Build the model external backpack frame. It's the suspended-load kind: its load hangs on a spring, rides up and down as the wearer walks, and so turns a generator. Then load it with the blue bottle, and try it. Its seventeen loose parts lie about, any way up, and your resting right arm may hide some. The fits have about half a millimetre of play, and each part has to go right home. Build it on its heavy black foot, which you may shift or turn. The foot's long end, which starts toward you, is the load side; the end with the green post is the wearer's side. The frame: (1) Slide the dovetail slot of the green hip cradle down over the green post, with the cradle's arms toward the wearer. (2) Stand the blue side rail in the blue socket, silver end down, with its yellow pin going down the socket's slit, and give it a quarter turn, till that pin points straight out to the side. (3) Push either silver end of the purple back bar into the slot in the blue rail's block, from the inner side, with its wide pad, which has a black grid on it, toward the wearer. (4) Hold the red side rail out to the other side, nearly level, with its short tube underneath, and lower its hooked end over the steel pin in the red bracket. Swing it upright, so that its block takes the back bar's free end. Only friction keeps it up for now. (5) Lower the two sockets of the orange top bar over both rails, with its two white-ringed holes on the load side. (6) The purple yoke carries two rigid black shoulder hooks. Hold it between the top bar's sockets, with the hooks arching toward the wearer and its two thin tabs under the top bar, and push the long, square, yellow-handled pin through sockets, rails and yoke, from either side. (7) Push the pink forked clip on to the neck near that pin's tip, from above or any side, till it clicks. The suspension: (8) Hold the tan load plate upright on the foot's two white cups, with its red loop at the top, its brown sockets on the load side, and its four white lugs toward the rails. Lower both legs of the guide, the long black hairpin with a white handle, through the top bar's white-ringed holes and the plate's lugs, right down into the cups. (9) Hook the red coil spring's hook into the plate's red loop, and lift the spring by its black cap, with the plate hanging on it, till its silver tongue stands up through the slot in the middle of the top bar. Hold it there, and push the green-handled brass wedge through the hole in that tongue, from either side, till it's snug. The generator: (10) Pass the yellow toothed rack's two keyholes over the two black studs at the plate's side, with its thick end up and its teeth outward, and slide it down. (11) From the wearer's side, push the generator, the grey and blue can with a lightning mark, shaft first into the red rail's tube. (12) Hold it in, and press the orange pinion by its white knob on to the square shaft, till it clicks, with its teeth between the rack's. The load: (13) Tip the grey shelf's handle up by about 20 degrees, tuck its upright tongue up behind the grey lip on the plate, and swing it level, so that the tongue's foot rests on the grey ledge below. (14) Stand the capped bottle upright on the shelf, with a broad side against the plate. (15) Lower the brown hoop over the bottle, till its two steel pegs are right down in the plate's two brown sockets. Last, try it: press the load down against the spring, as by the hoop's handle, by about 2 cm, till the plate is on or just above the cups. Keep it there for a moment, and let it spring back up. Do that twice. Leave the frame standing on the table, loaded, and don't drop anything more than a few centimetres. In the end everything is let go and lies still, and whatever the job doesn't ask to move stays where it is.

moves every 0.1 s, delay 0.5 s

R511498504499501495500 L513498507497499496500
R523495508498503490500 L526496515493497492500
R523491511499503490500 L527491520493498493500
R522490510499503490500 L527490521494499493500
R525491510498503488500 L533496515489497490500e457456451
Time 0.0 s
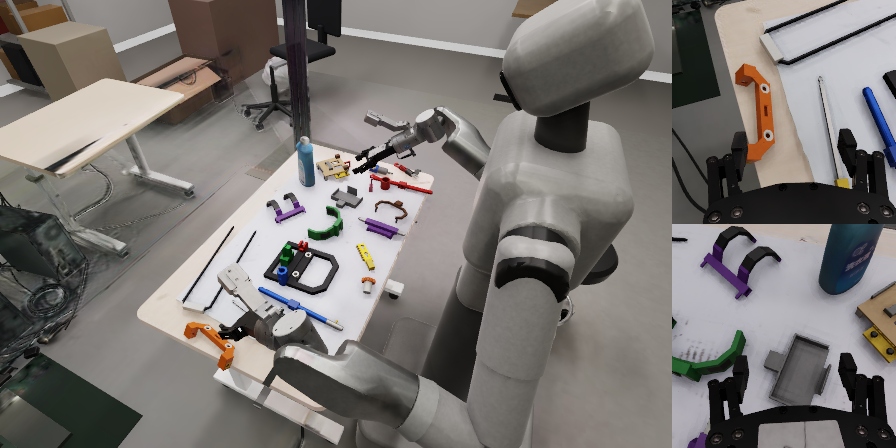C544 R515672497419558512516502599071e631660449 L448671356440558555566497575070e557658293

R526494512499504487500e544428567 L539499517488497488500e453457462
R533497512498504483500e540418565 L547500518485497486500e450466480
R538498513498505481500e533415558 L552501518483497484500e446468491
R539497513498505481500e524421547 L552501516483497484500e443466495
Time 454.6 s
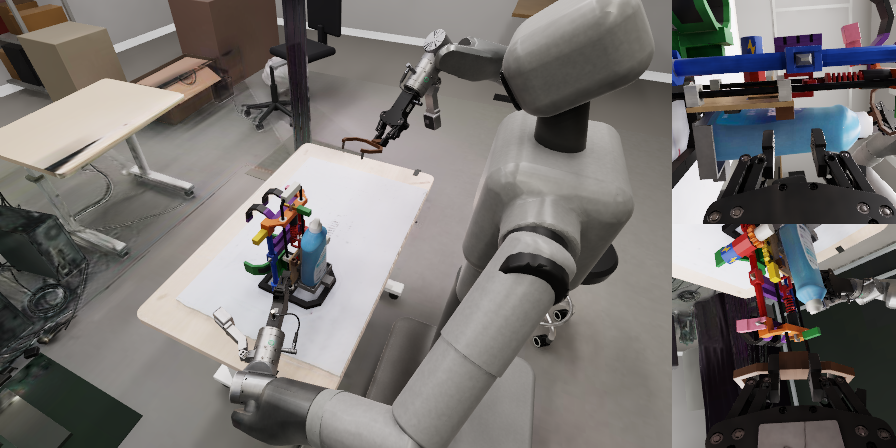C544 R526623449446570454549483415022e635599495 L471677386512496599503400496028e523640289

R486484462504516495490e449469506
R490489469505513495490e455471503
R490496469506514494490e449468499
R485500468506514496490 Le495495500
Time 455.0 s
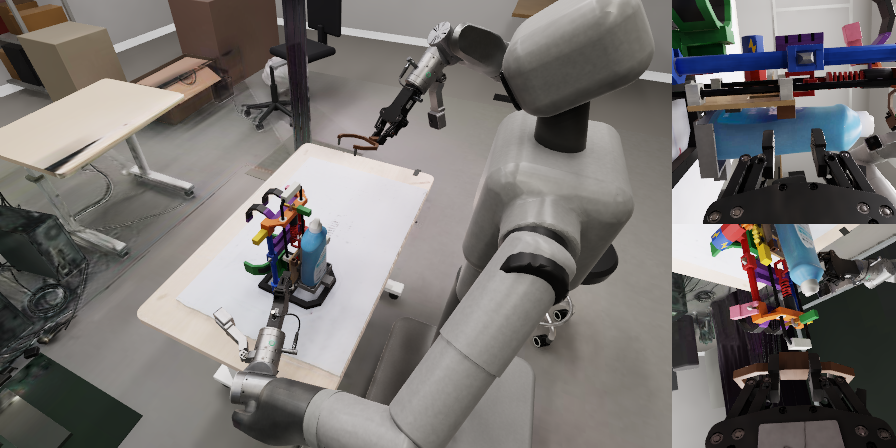C544 R524616441443571459540481410022e628597497 L472677386512496599503400496028e522639288

R491501477504508498490 Le495494499
R491506478503508497490
R485511476503513496490e457467482
R490510478503508497490e469467483
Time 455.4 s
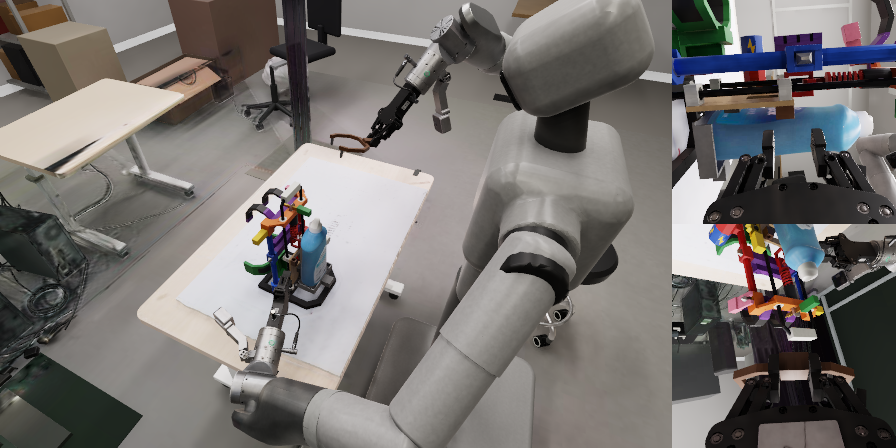C544 R519612430441576472520481404022e613589498 L472677386512496599503400496028e522638288

R490513483504508498490
R487518480504512497490
R489520479504510496490e464474472
R490521481503509497490e470473470
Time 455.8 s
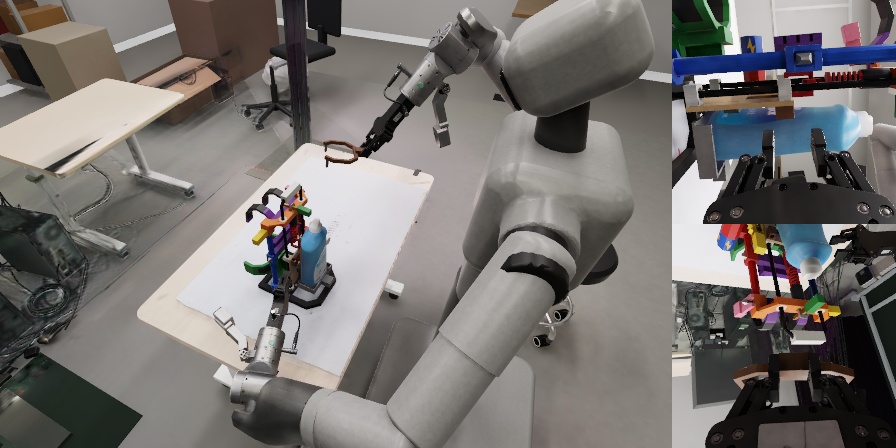C544 R514614421441580486502484401022e595580495 L472677386512496599503400496028e521637288

R488524484504511498490
R489528481504510497490
R494518488503505498490e482483474
R495520489502505498490e486482473 Le496495500
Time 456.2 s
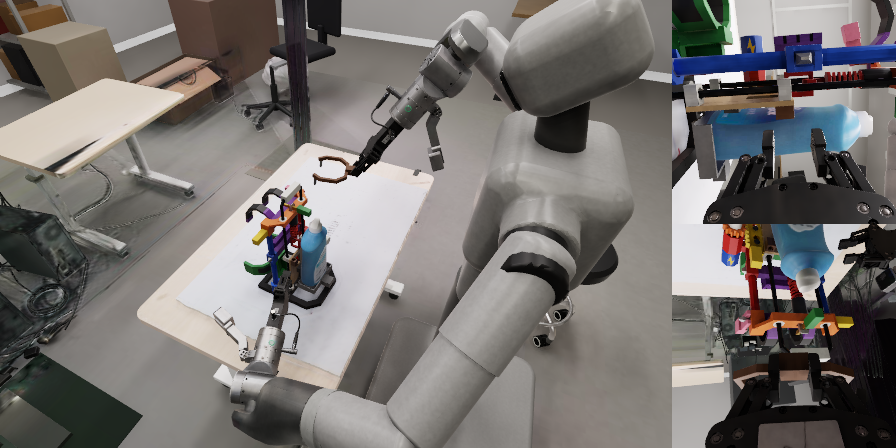C544 R510621412444583498486489402022e580570486 L472677386512496599503400496028e521637288

R492523490503509499490 Le495495500
R493529486503508498490
R496521490502505499490
R497517492502504499490e491487473
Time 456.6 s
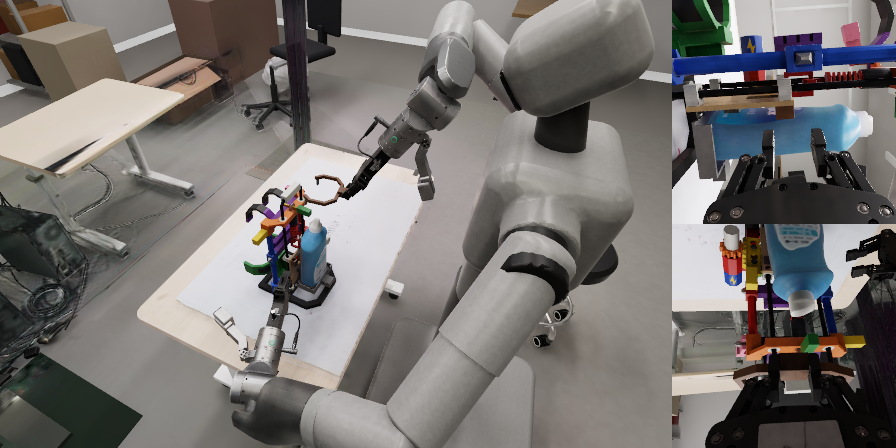C544 R506630405448585509472493404022e567564473 L472677386512496599503400496028e521637288

R496517493502505499490e493483470
R494513496503504500490
R496511496502503500490
R498509495501503500490e497492481
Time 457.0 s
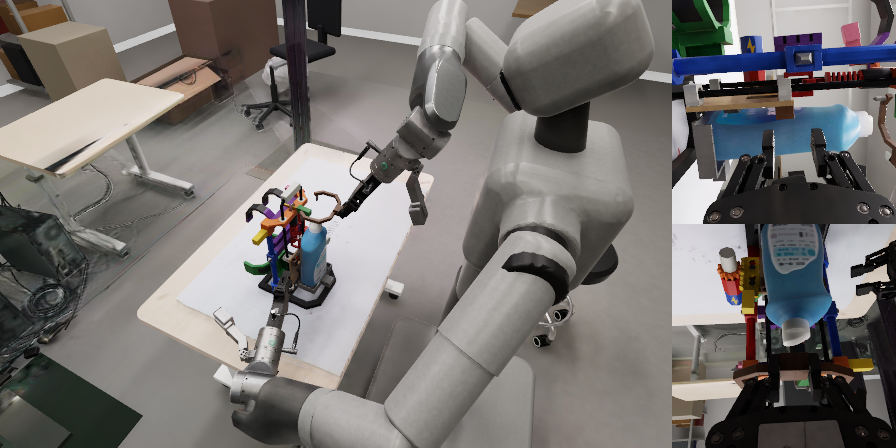C544 R503640401450585516462496407022e560560462 L472677386512496599503400496028e520636288

R499508496e499489480
R496504498502501500490
R497505498501502500490
R498505497
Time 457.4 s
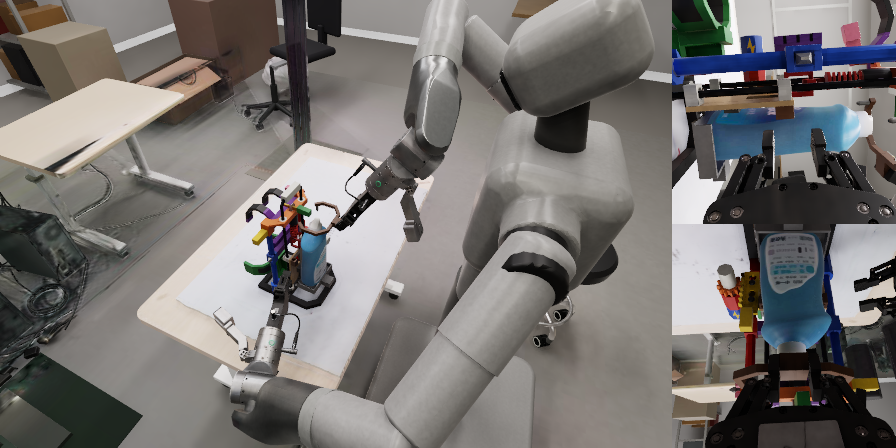C544 R502646398453586521457498410022e557557454 L472677386512496599503400496028e520636288

R499506497501502499490e498496487
R498505498e499494487
R497500499
hold
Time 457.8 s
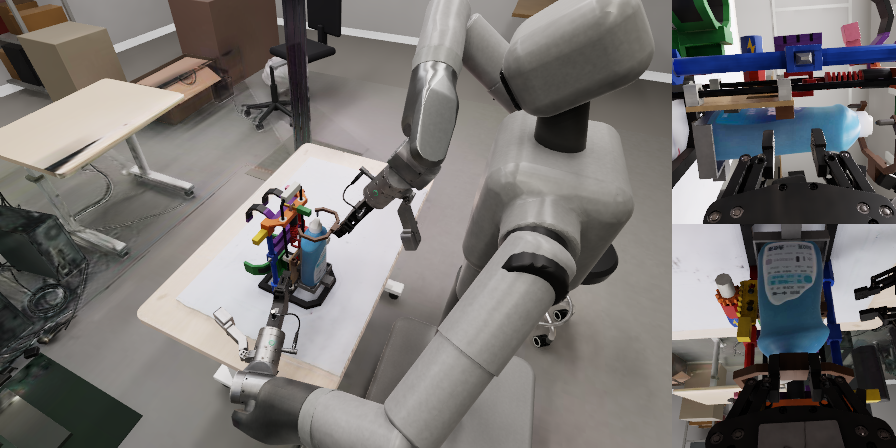C544 R502649397454586523454499411022e556555448 L472677386512496599503400496028e520636288

hold
hold
hold
hold
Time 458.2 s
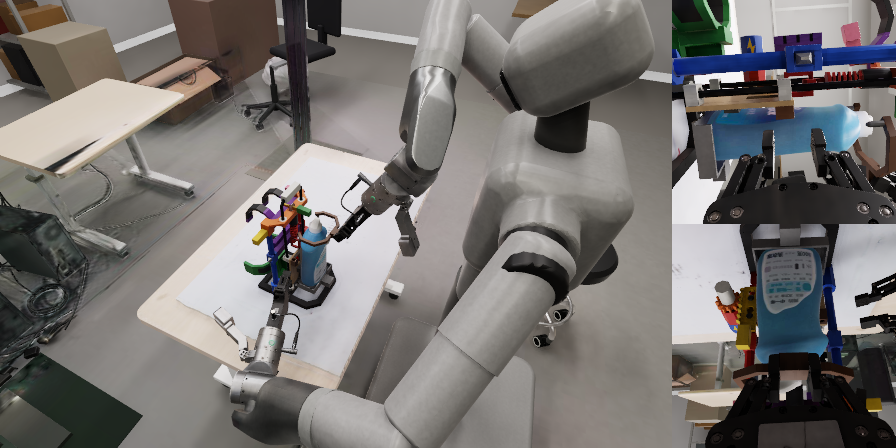C544 R502652396455586524453500412022e555554444 L472677386512496599503400496028e520636288

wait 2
R494502503
R489504506500499500490
R489510506
R492514506
R496517503
R499518501
R500518500
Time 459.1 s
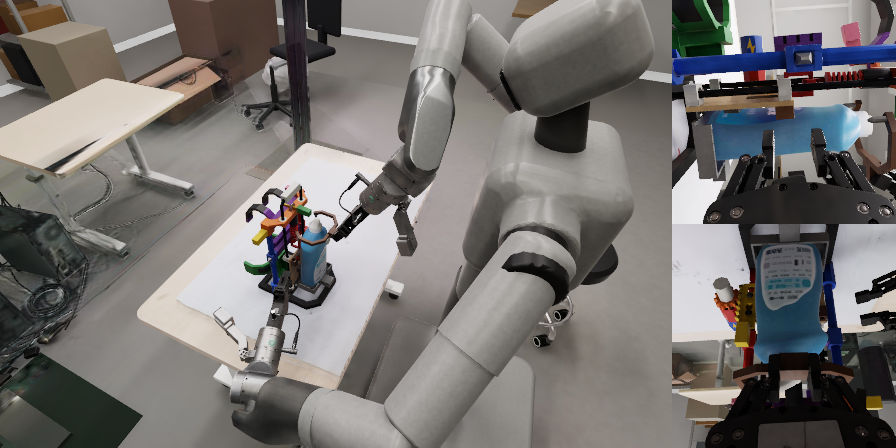C544 R500652396455586525453501412022e554555444 L472677386512496599503400496028e520636288

R500518500
R501512500e494513505
R501510500e495513507
R501511500
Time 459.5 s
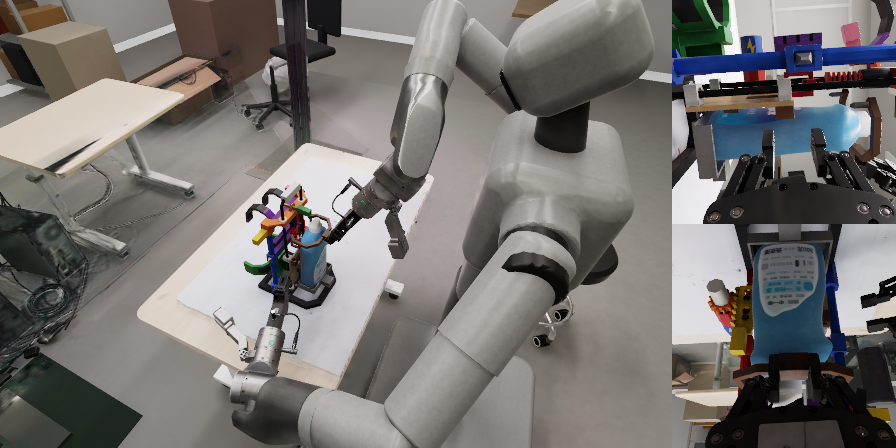C544 R497657398455586524453500412022e553557444 L472677386512496599503400496028e520636288

R500511501
R500507500
R500506499
R500507499e497509504
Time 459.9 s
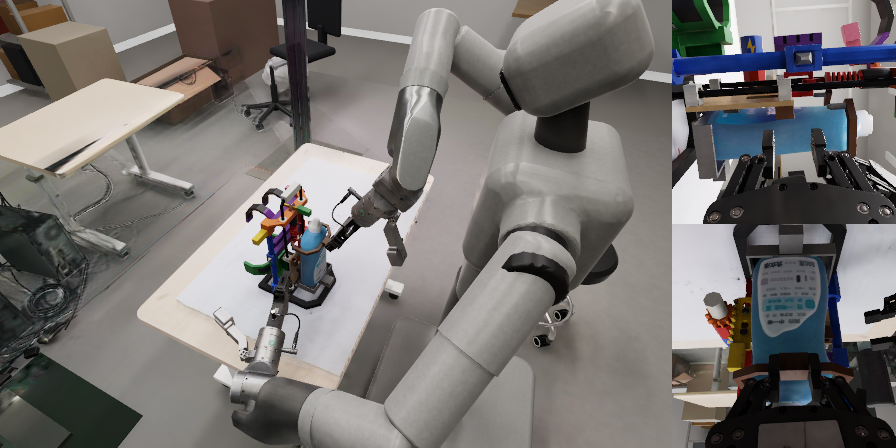C544 R497662398454586525454501411022e550561444 L472677386512496599503400496028e520636288

R500508500e497511505
R501509500
R500507501
R500505501
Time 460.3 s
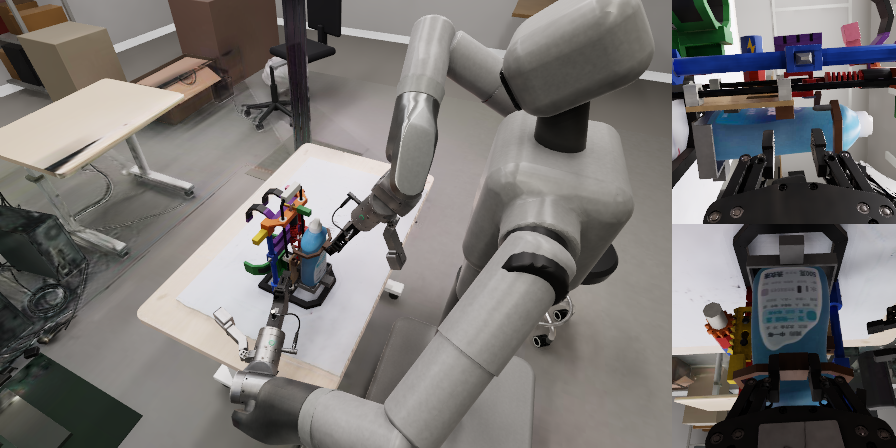C544 R497665398455586524453501412022e549564444 L472677386512496599503400496028e520636288

R500502500
hold
hold
R500502499499498501490
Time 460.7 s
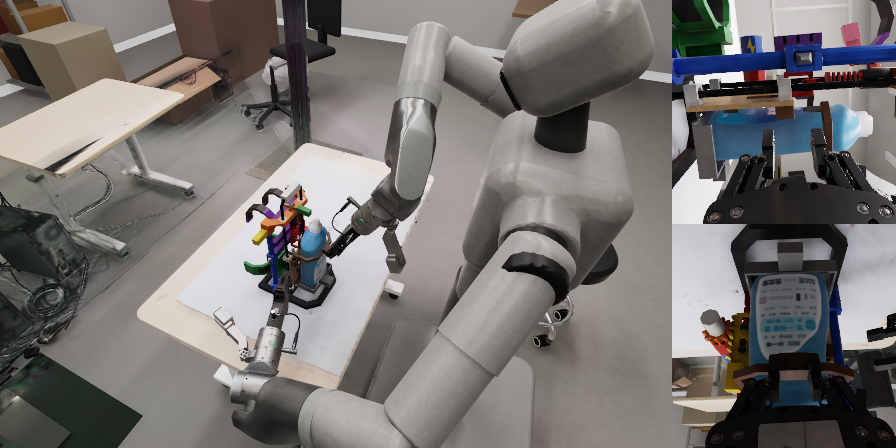C544 R497668398455586524453501412022e548567445 L472677386512496599503400496028e520636288

R499502499
R501502501
hold
hold
hold
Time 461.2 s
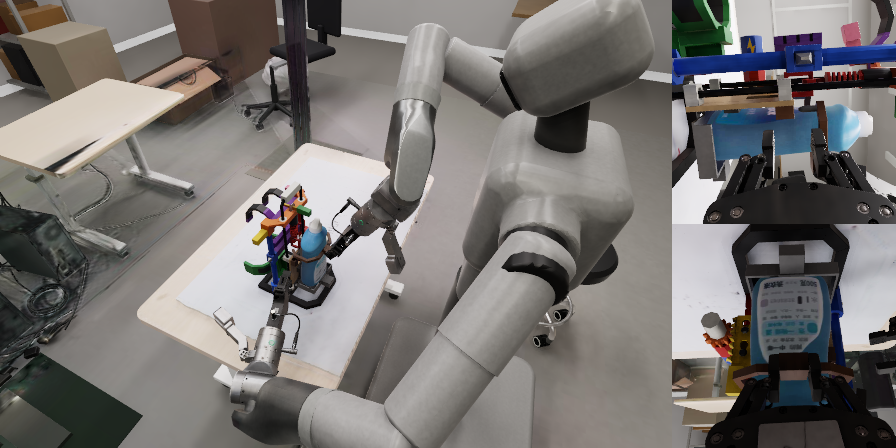C544 R497669398454586524454500411022e548568445 L472677386512496599503400496028e520636288

hold
hold
R501500501
R502500501
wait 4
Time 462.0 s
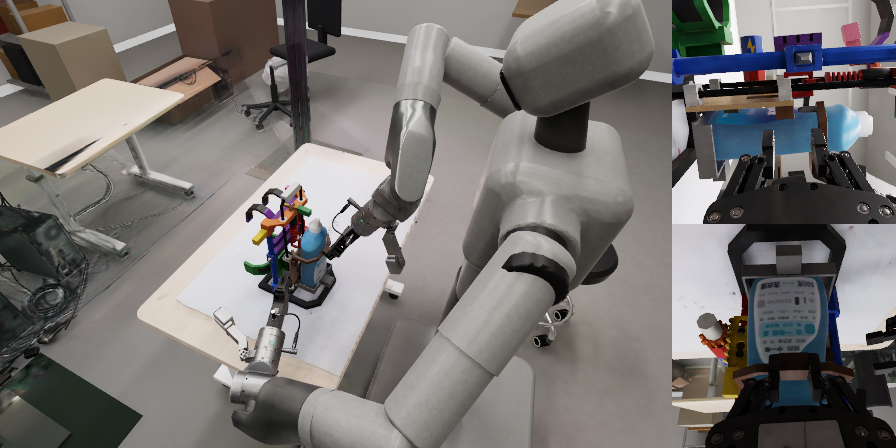C544 R497669398454586523455499411022e548568445 L472677386512496599503400496028e520636288

R499502500
R498503500
R499505500
R500505499
R500505499e497510503
R500505499e497511504
R501504499
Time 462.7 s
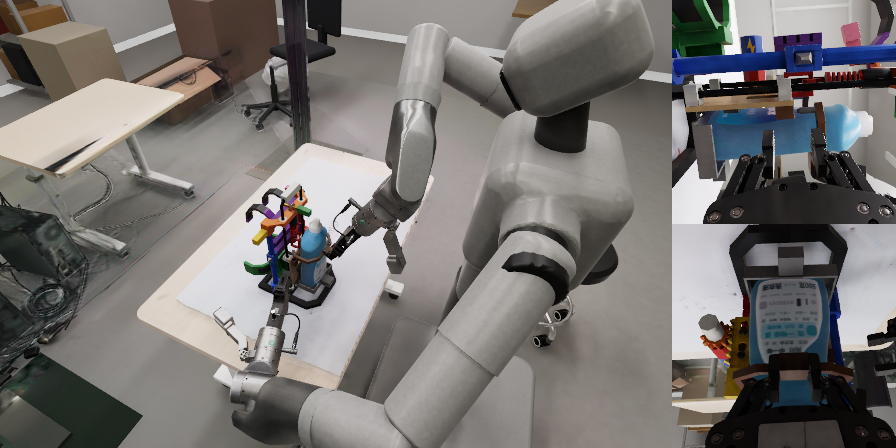C544 R497670398454586523455499411022e548568446 L472677386512496599503400496028e520636288

hold
hold
hold
hold
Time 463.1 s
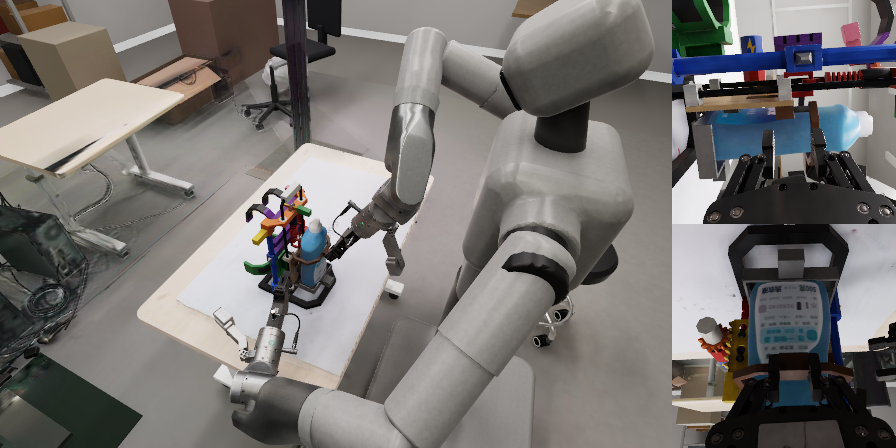C544 R497671398453585523455500411022e547570446 L472677386512496599503400496028e520636288

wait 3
R500504500
R500506500
R501506500
R501506500
R500507499
R500507499
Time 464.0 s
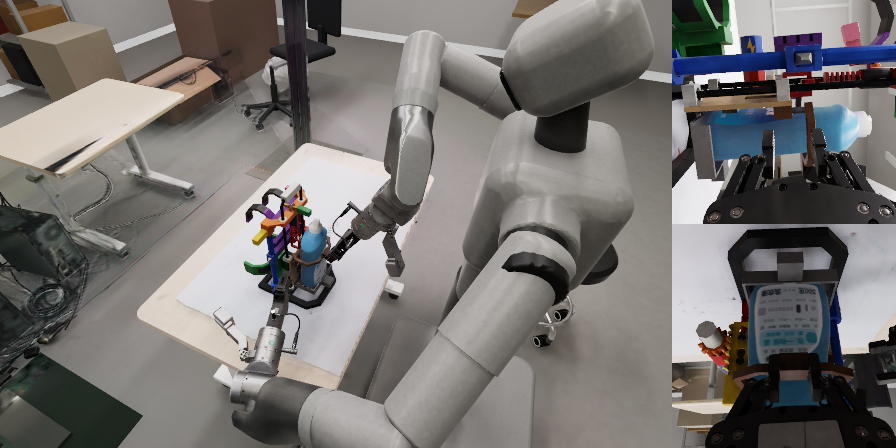C544 R497672398454586523455499411022e547571446 L472677386512496599503400496028e520636288

R501506500e498510504
R501504500e499508504
R501502500
hold
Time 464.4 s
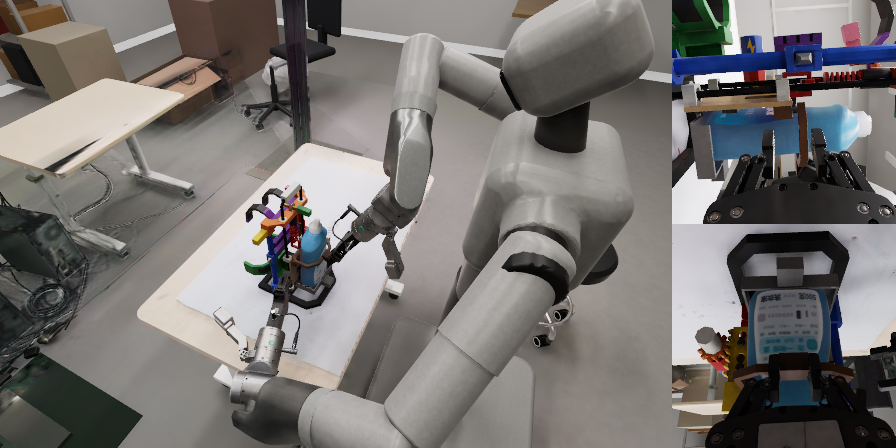C544 R497674398454586523454499411022e546573446 L472677386512496599503400496028e520636288

hold
hold
R500500500500500500514
R500500500500500500512
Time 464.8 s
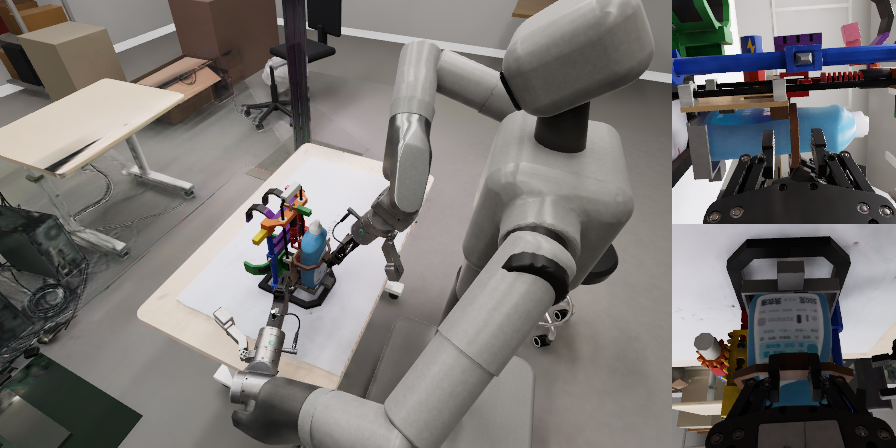C544 R497676398454585523455500411022e545575447 L472677386512496599503400496028e520636288

R500500500500500500510
hold
hold
hold
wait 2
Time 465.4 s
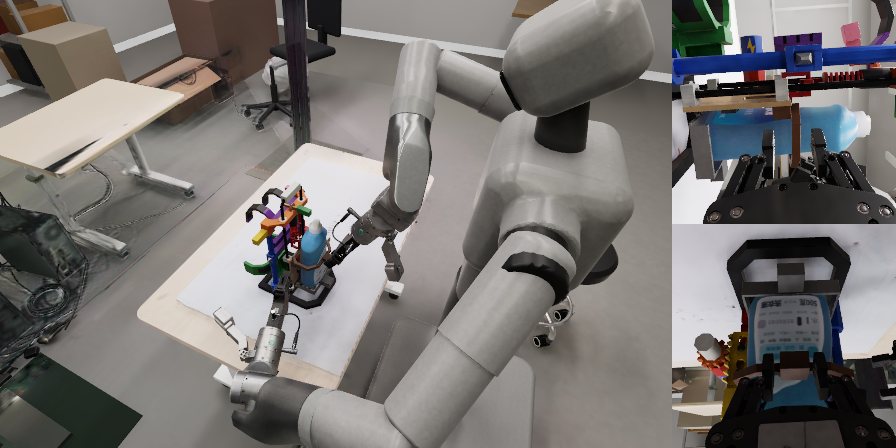C544 R497676398454586523455499411031e546575447 L472677386512496599503400496028e520636288

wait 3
R502490499499500497500
R504481498497500494500
R498483500496500494500
R494492503497500494500
R493497504497501494500
R493498503497501494500
R493498503497501494500
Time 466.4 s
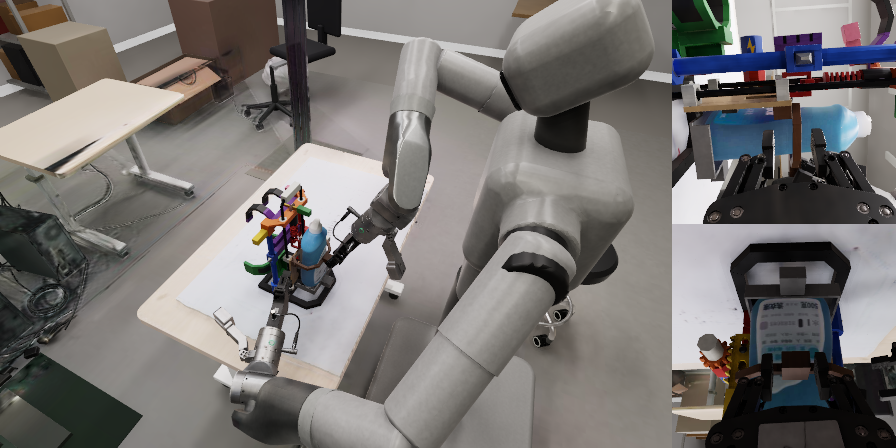C544 R498674398457588522455500411032e546575448 L472677386512496599503400496028e520636288

R495499503498501496500
R497499502
hold
hold
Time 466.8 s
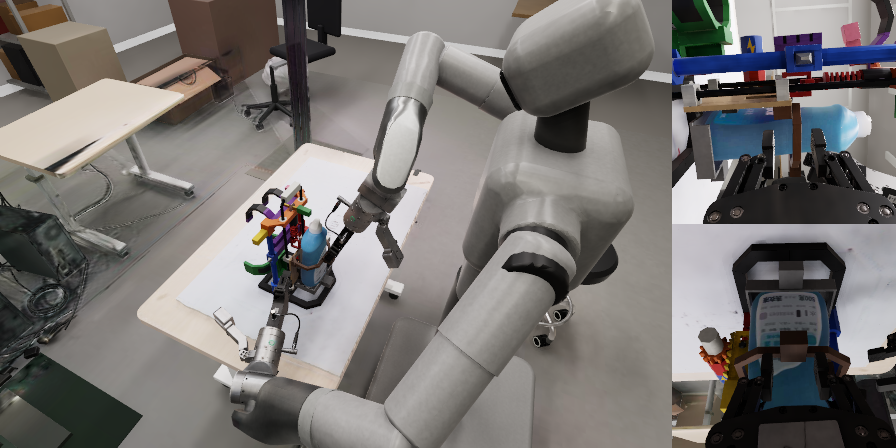C544 R496671398465592518456501410032e548574451 L472677386512496599503400496028e520636288

hold
R500500500500500500477
R500500500500500500477
R500500500500500500484
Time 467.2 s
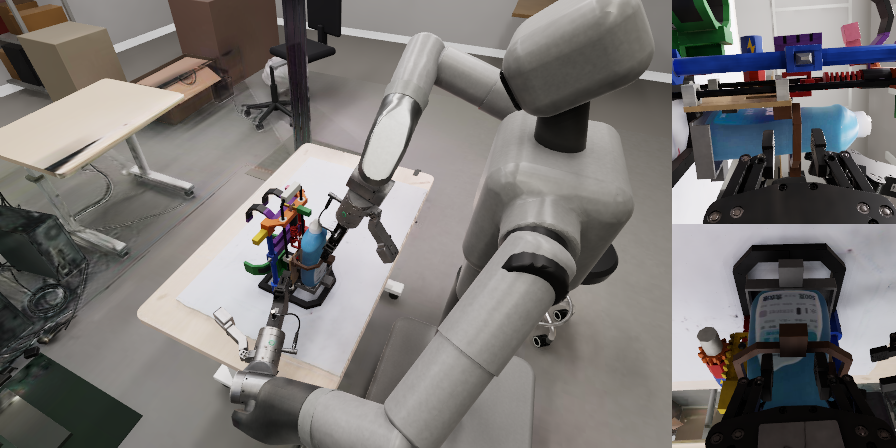C544 R495671399470594516455501411032e548574452 L472677386512496599503400496028e520636288

hold
hold
hold
hold
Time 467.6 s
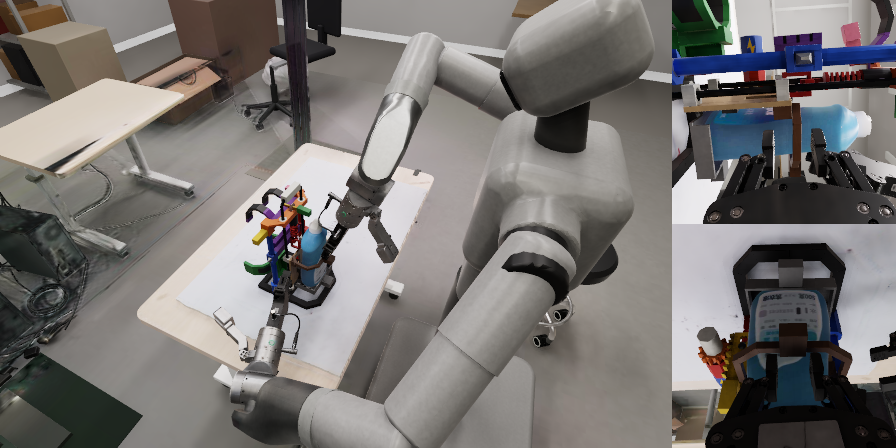C544 R495670399470594516455501411019e548574452 L472677386512496599503400496028e520636288

hold
hold
hold
hold
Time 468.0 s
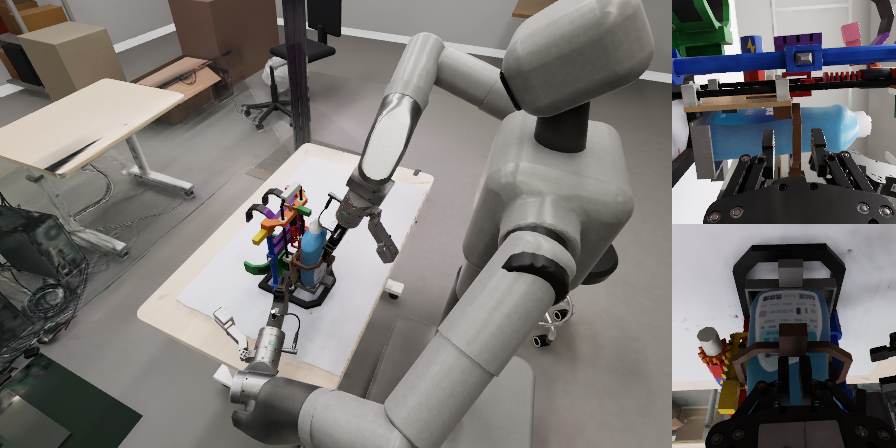C544 R495671399470594516455501411008e548575452 L472677386512496599503400496028e520636288

hold
R500507500
R500514500
R501512500
R501510499
R500510499
R501512499
R501509499
R501507499
R501507499
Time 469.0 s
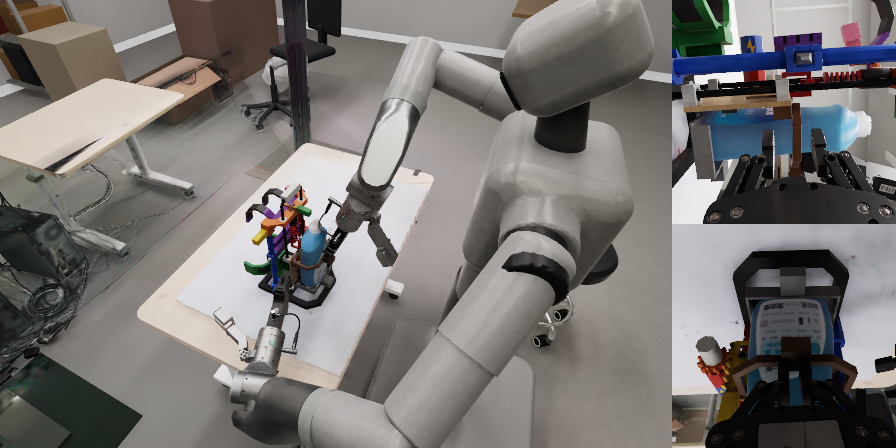C544 R495674399470594516455501411008e547577452 L472677386512496599503400496028e520636288

R501508500
R501508500
R501508500
R501506499
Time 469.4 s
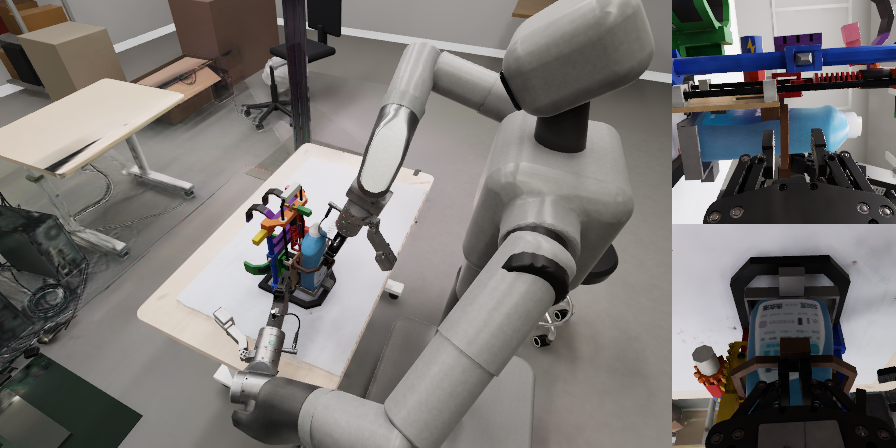C544 R495677399470594516455500411008e547578452 L472677386512496599503400496028e520636288

R501503500
R501502500
R501502500
R501502500
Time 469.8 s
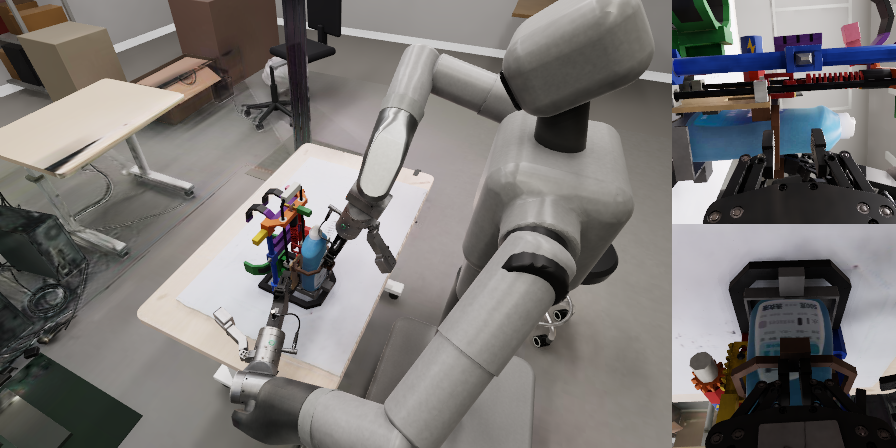C544 R495680399469594516455500411008e546579451 L472677386512496599503400496028e520636288

R501502500
R501502500
R501502500
R501502500
R501502500
R501502500
R501502500
R501502500
R501502500
R501502500
R501502500
R501502500
R501502500
R501502500
R501502500
R501502500
R501492500
R501481500
R500474500
R499473500
R499483500
R499493500
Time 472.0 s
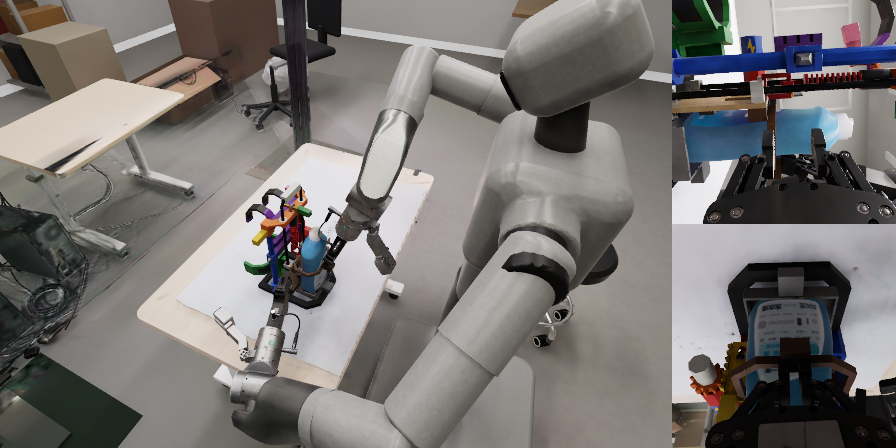C544 R495680399470594516455500411007e546579451 L472677386512496599503400496028e520636288

hold
hold
hold
hold
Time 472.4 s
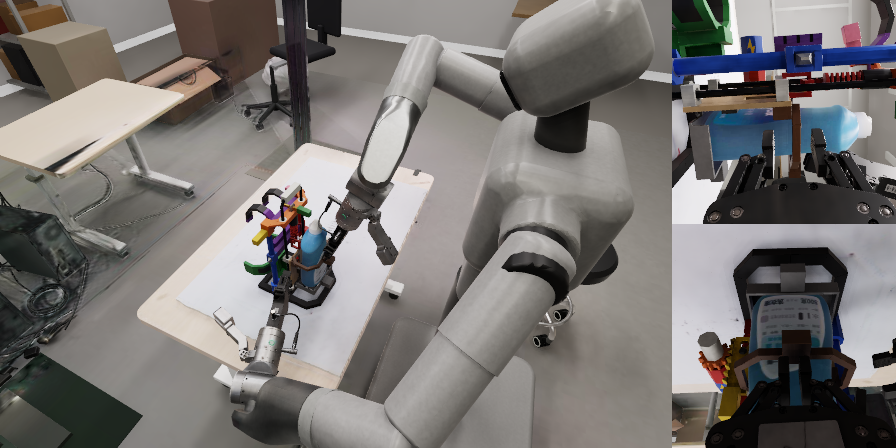C544 R495672399470594516455501411007e548575452 L472677386512496599503400496028e520636288

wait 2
R500507500
R500514500
R501512499
R500511499
R499511499
R500512499
R500509499
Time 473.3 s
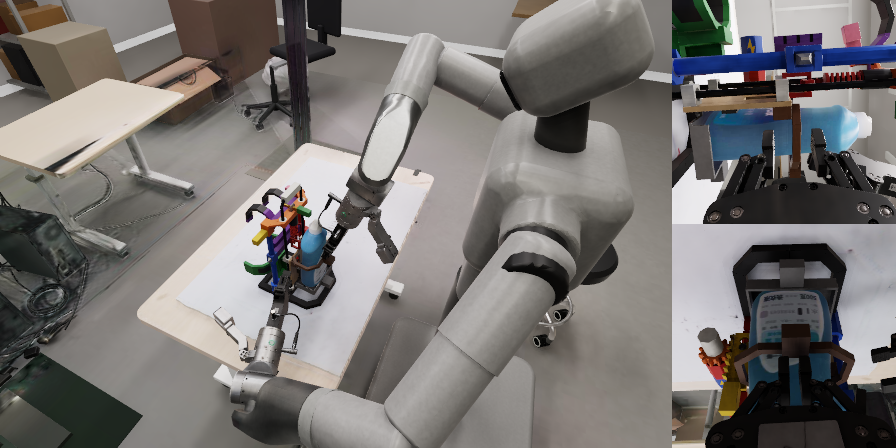C544 R495672399470594516455501411007e548575453 L472677386512496599503400496028e520636288

R500508499
R500508500
R500508500
R500508500
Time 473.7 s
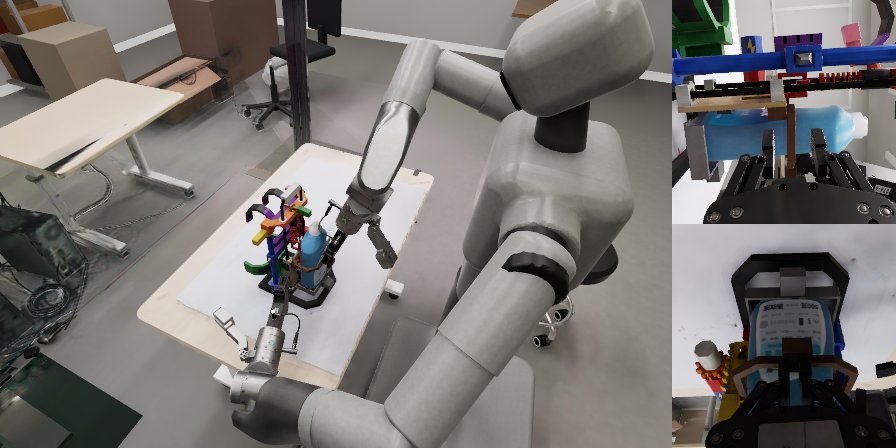C544 R495676399470594516455501411007e547577452 L472677386512496599503400496028e520636288

R500508499
R500506499
R500503500
R500502500
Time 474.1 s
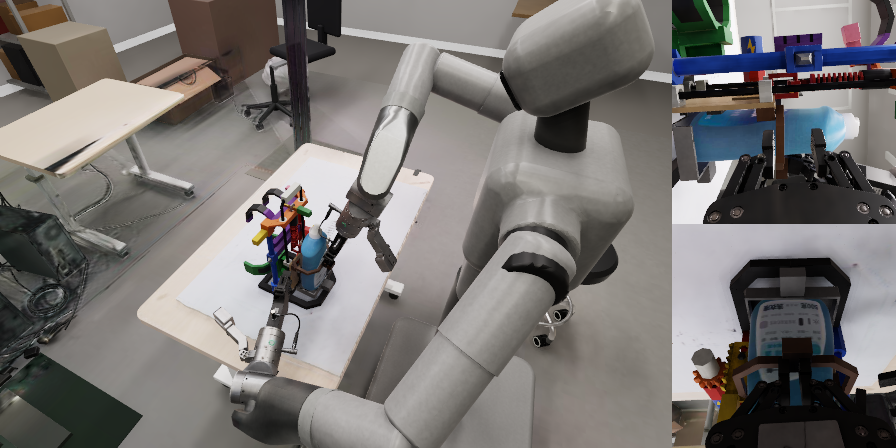C544 R495679399470594516455500411007e546579451 L472677386512496599503400496028e520636288

R500502500
R500502500
R500502500
R500502500
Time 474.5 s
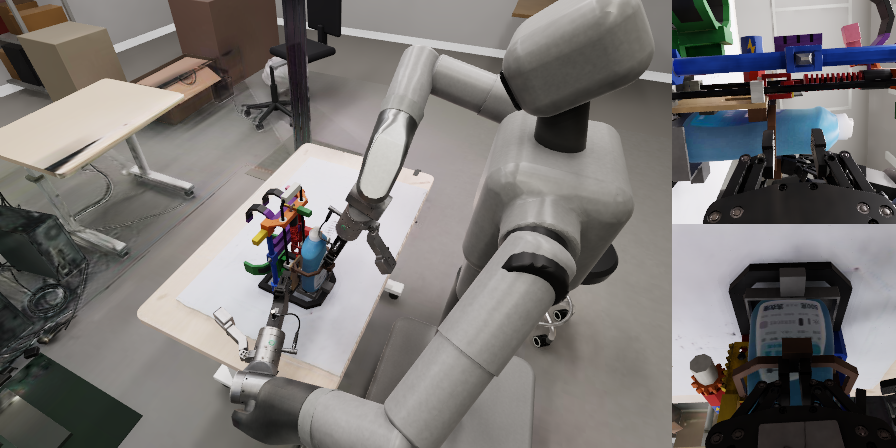C544 R495680399470594516455501411007e546580451 L472677386512496599503400496028e520636288

R500502500
R500502500
R500502500
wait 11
R501491500
R501481500
R500474500
R499473500
R498482500
R498492500
R500498500
hold
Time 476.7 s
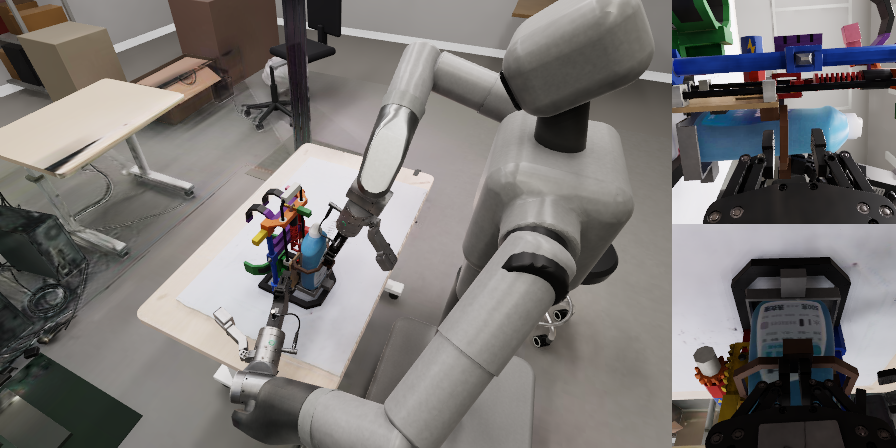C544 R495676399470594516455501411007e547578452 L472677386512496599503400496028e520636288

hold
hold
hold
hold
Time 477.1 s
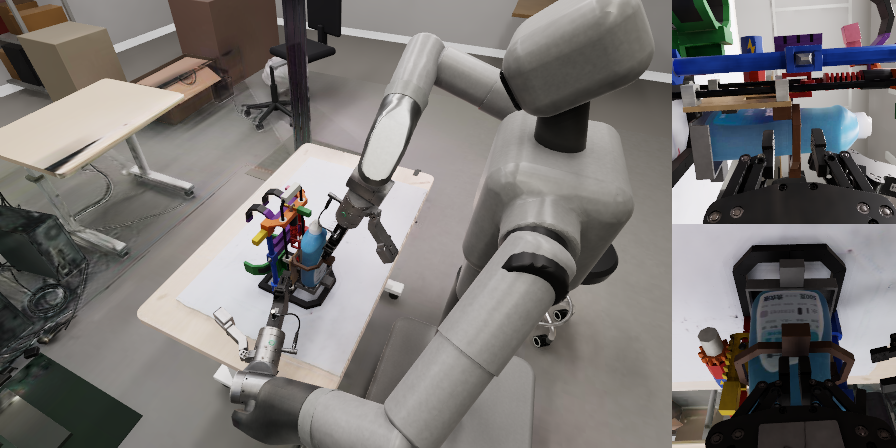C544 R495671399470594516455501411007e548574453 L472677386512496599503400496028e520636287

R503487499 L499500492500500500516
R505475497 L498501484500500500516
R502480497 L498502487499500499511
R503483497500500501533 L498503488499500499517
R506482498500500500533e507480496 L499502488500500500515
R504480497500500500523e508477494 L498502487500500500510
R500488500501499501506 L499501492
R501492498501499501521 L499502493
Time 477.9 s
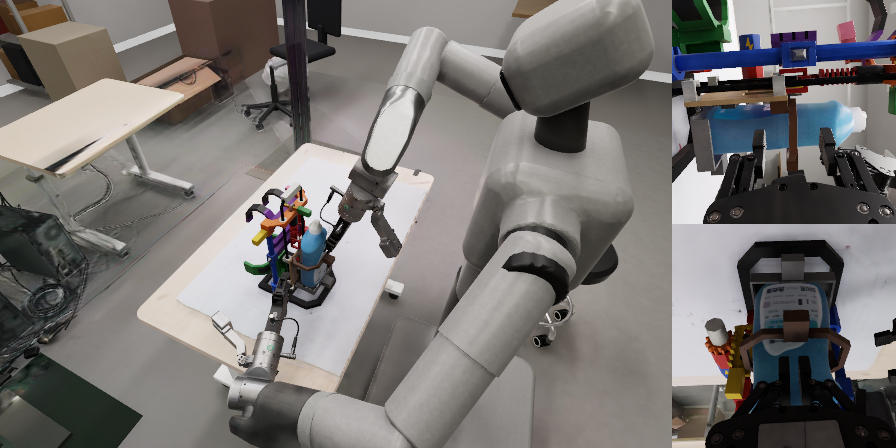C544 R496665399470594516455501411007e549571453 L471676383512496599503400495042e520635287

R503491497500500500520 L499501493
R503490497500500500514e505485494 L499501493
R502492498e506484493 L499501495
R500493500 L499501495
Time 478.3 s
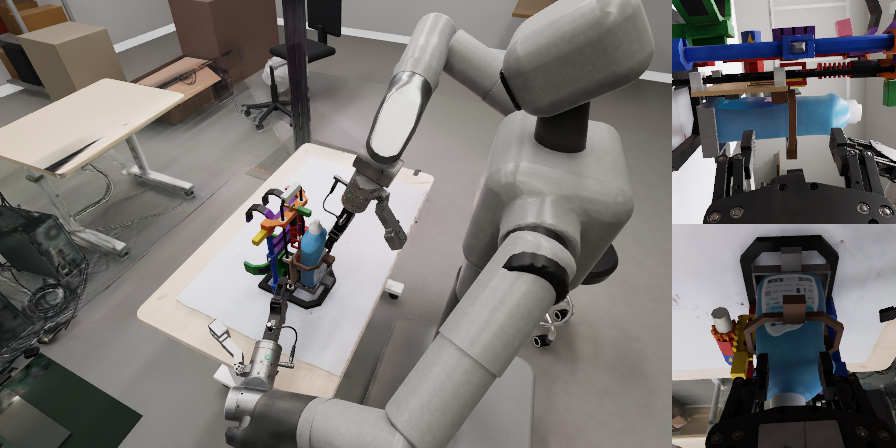C544 R498658398470594516454501411039e552565452 L471677378512495599503400495058e520634286

R501494499 L499501495
R502494498 L499501495
R502494498 L500501495
R501496499e504491496 L500501497
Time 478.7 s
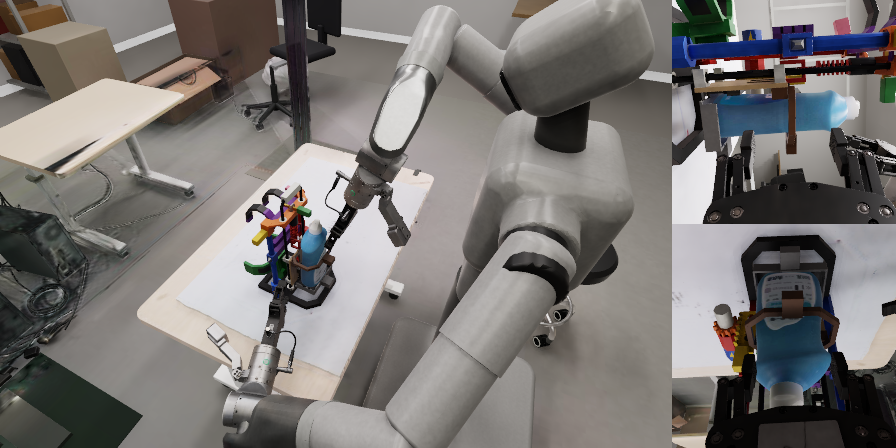C544 R499655397470594516454501411059e553561451 L470677376512495599503400495058e520633285

Re503492496
hold
hold
hold
